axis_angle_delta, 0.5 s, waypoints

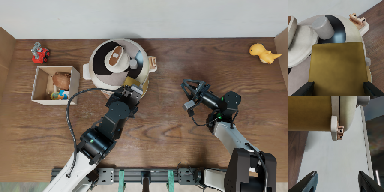R 394 -166 214, 61 79 -4, 4 2 100, 46. L 344 66 278, 86 -19 -46, -38 -85 -37, 46. Camera 156 0 858, 27 1 -96, 0 -100 -1

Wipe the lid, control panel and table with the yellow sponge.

right position: 0.0 0.0 0.0; rotation: 0.67 0.71 0.21 0.1; gripper: 4.6
left position: -6.9 0.4 0.7; rotation: -0.33 0.31 -0.89 20.9; gripper: 3.6
